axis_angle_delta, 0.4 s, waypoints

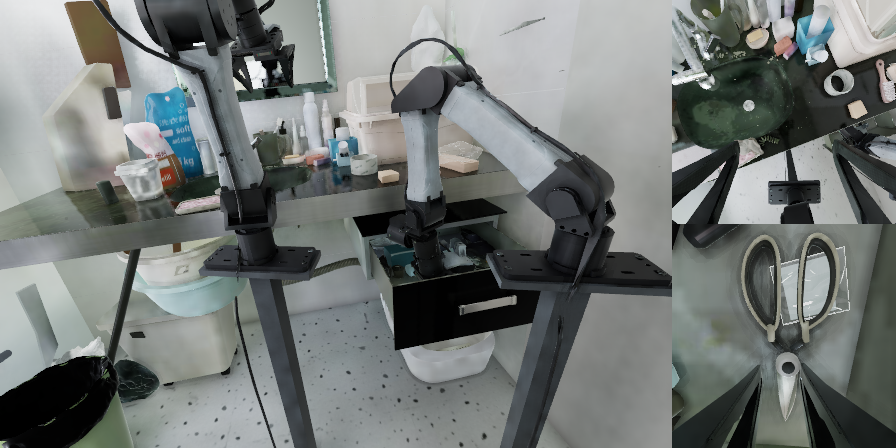R 211 -94 40, 14 -20 -97, -91 -41 -5, 38. L 275 289 566, 46 -1 -89, 0 -100 1, 98. Camera -412 -2 539, 88 22 -42, 20 -98 -10

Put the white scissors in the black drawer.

right position: 0.2 -0.1 0.0; rotation: -0.54 -0.81 -0.22 0.9; gripper: 3.8
left position: 0.0 0.0 0.0
